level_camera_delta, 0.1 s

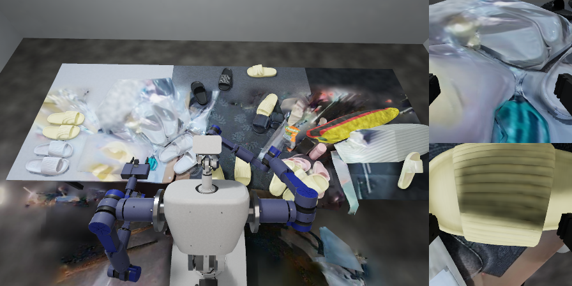R -7 1324 558, 5 99 -9, 43 -10 -90, 82. L -460 1270 569, 0 35 94, 100 2 0, 82. Camera 1412, 1 88 48, 100 -1 0

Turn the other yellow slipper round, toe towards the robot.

R501528500500500500501 L500500500500500500500
